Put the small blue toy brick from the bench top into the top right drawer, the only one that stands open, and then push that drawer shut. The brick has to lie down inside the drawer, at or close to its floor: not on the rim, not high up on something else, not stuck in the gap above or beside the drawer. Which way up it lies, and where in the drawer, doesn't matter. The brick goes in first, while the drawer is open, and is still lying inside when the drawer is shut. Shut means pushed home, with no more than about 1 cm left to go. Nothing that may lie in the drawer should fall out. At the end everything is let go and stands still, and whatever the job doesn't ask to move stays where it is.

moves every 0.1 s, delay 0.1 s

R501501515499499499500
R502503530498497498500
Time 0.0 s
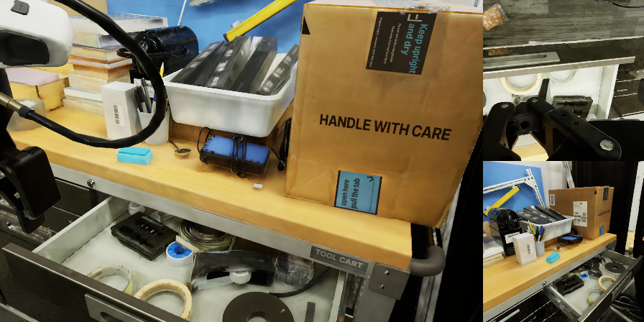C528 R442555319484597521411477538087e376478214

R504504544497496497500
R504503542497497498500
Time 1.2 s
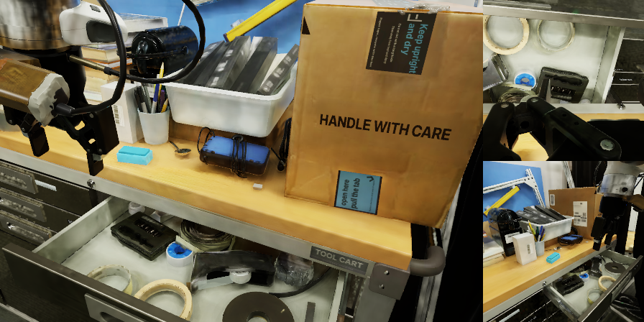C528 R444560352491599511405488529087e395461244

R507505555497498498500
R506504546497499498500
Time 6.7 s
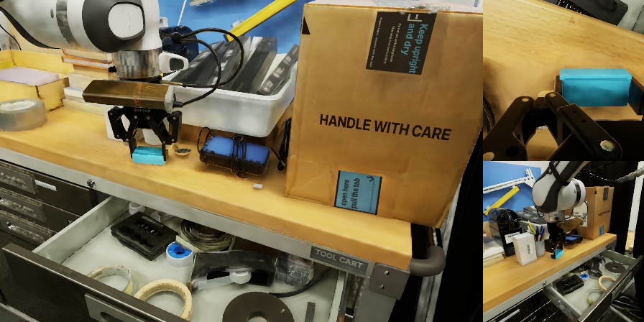C528 R457580401500600501401500511064e412469298

R495469486
R497485489
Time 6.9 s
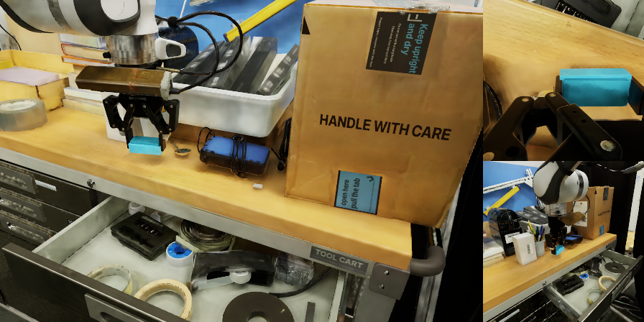C528 R456573399500600502401500511064e411467294

R498498493
R500503495497500500490
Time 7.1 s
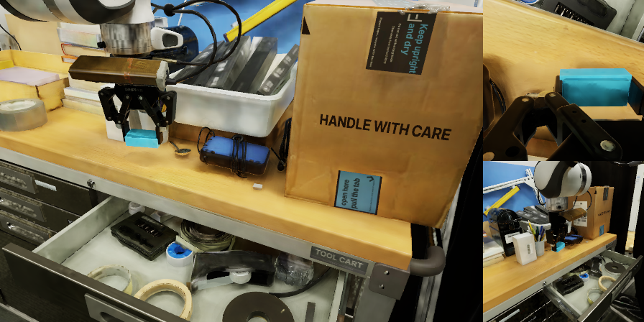C528 R455572398500600502401500511064e410466293

R500503497
hold
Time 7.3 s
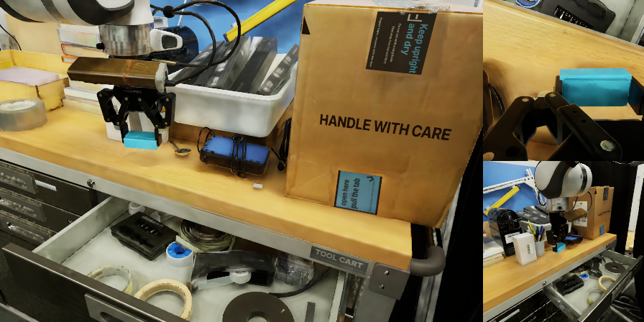C528 R455572397500600501401500511064e410466292

R502500501
R502500502
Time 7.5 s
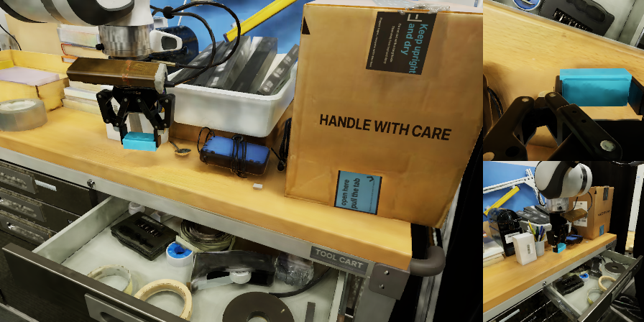C528 R455573396499600500401499511064e410466292

R503499503
R503499503
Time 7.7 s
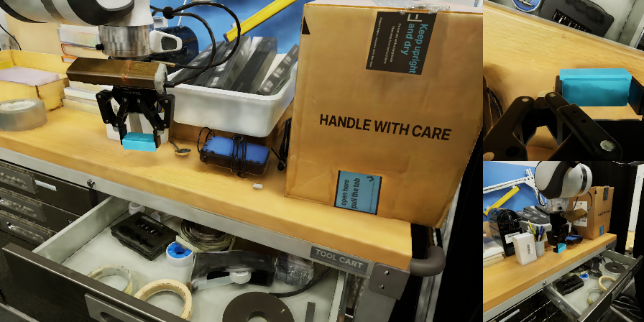C528 R455573396500600500401500511064e410466292

R503499504
R502500504
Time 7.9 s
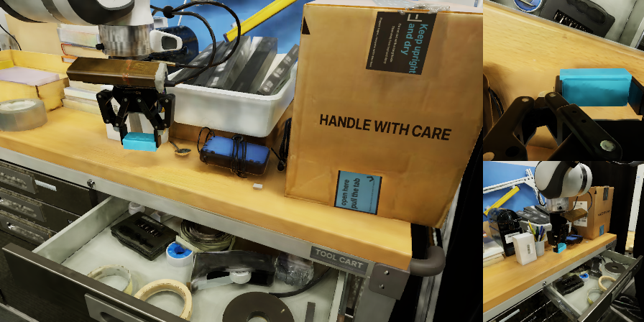C528 R455572396500600500401500510064e410466293

R501500503
hold
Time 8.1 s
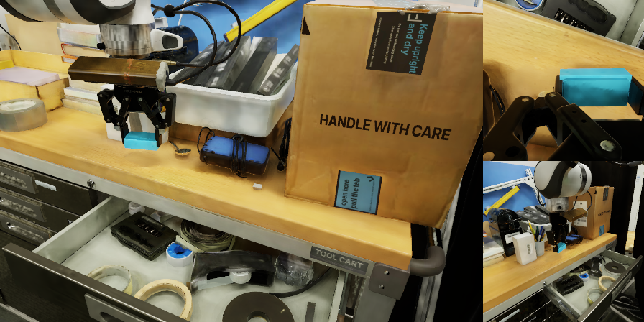C528 R455572397500600500401500510064e410466293

hold
hold
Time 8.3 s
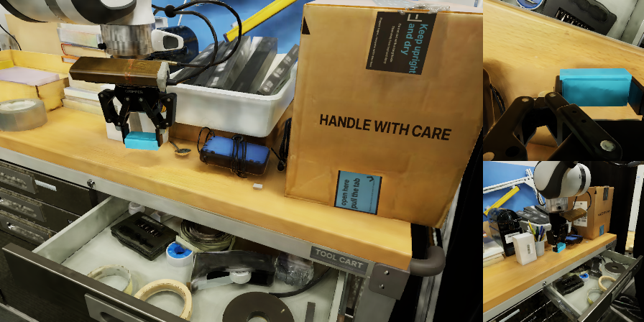C528 R455572397500600500401500510064e410466293

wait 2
R495500485500503500490
R491500471500505500490
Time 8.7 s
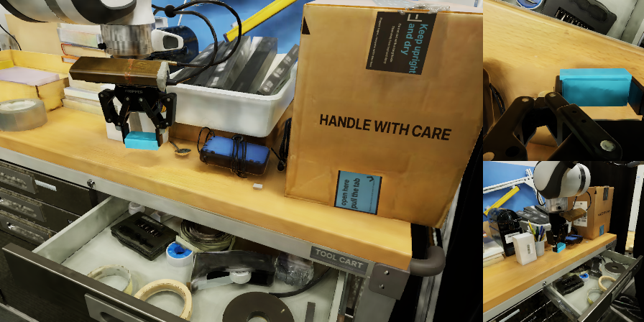C528 R455572397500600499401500511064e410466293

R486500457500507500490
R486499461501505500490
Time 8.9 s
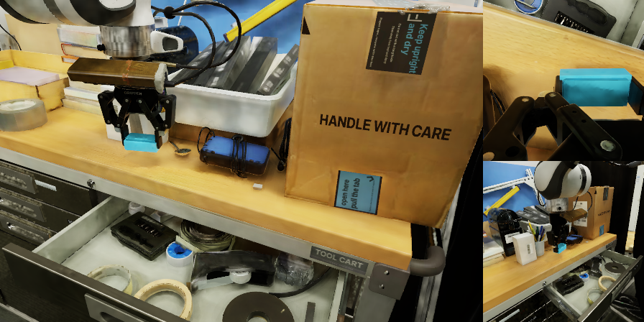C528 R455573394500600498401500514064e410465291

R484502457502505500490
R483506455503506499490
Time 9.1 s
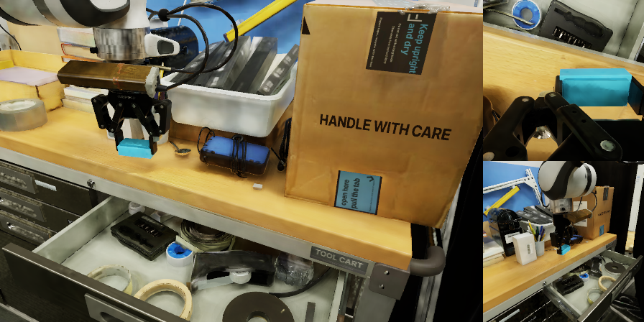C528 R453573389499600497401500517064e409464288

R482512450503507499490
R485510460503505499490
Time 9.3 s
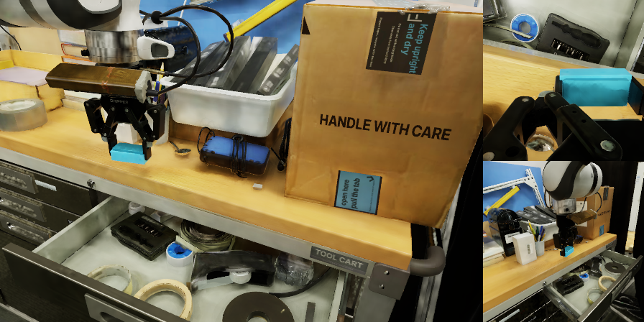C528 R451575383499600497402500520064e407462284

R487519465503505499490
R489527470504506499490
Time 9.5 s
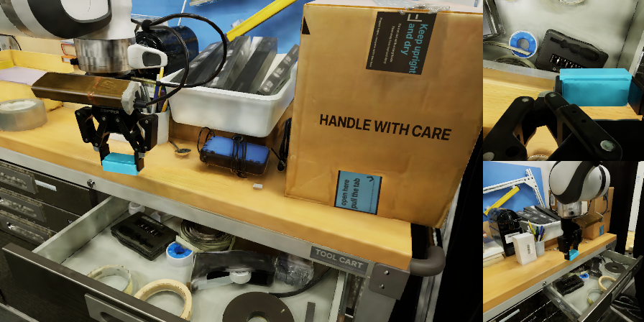C528 R450577378499600496403500523064e406461281

R489537470504507499490
R491529476503505499490
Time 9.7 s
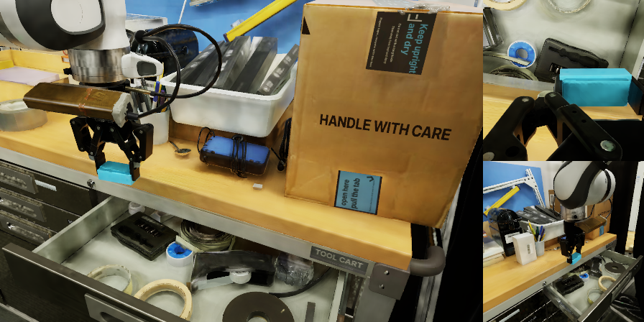C528 R449582375499600497403500526064e406461280

R493532482503505499490
R496535489503506499490
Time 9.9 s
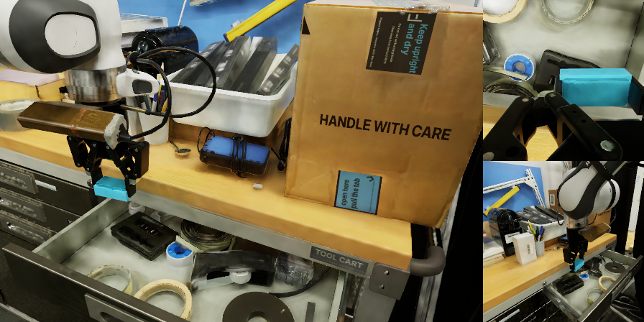C528 R447587372499600497404500528064e406461280

R497543492503507499490
R498535494502505499490
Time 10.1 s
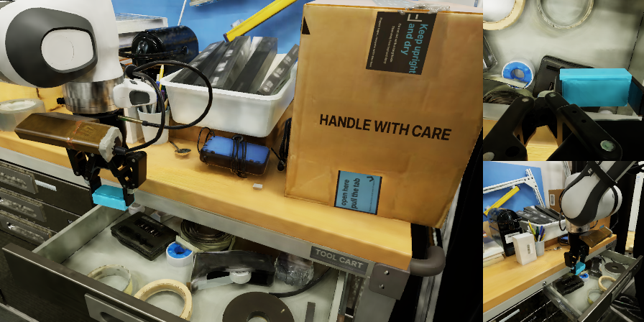C528 R447591371500600498405500531064e407462281

R499539496502505499490
R500541498502506499490
